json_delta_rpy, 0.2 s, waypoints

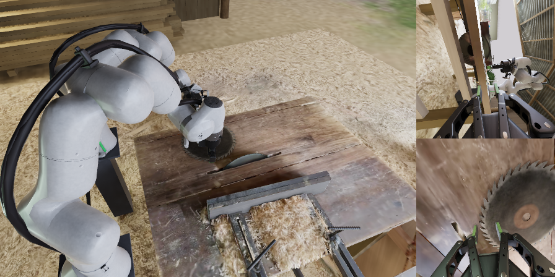R 476 38 20, 2 10 -99, 25 96 10, 51. L 515 352 3, 2 -100 0, 0 0 100, 36. Camera 228 -650 899, 22 66 -72, 95 -32 0

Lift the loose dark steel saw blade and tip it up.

{"right": {"position": {"x": 0.3, "y": 0.9, "z": -5.0}, "rotation": {"roll": 0.2, "pitch": -0.1, "yaw": 0.1}, "grip": 0.57}, "left": {"position": {"x": -0.1, "y": 0.1, "z": 0.0}}}
